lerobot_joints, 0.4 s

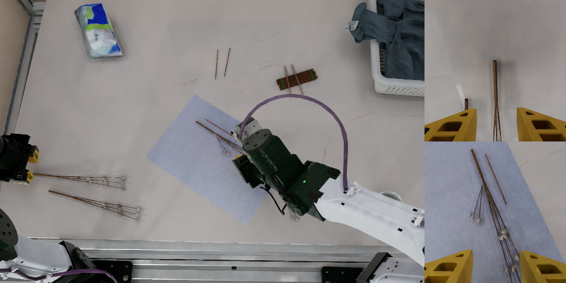R joints 49 85 43 -8 10 8, 266 -47 77, 54 36 -76, 59 -81 3, 35. L joints 34 95 63 -60 3 -49, 230 453 62, 0 -5 -100, 99 -11 0, 28. Camera 0 -4 856, 35 5 -93, 3 -100 -4
{"right_j1.pos": 49.1, "right_j2.pos": 84.5, "right_j3.pos": 42.8, "right_j4.pos": -8.3, "right_j5.pos": 9.7, "right_j6.pos": 8.1, "right_grip.pos": 38, "left_j1.pos": 34.4, "left_j2.pos": 94.6, "left_j3.pos": 62.6, "left_j4.pos": -59.6, "left_j5.pos": 2.6, "left_j6.pos": -49.4, "left_grip.pos": 30}

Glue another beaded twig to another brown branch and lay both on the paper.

{"right_j1.pos": 55.1, "right_j2.pos": 69.8, "right_j3.pos": 30.5, "right_j4.pos": -9.0, "right_j5.pos": 24.0, "right_j6.pos": 21.3, "right_grip.pos": 39, "left_j1.pos": 34.4, "left_j2.pos": 94.6, "left_j3.pos": 62.6, "left_j4.pos": -59.6, "left_j5.pos": 2.6, "left_j6.pos": -49.4, "left_grip.pos": 30}
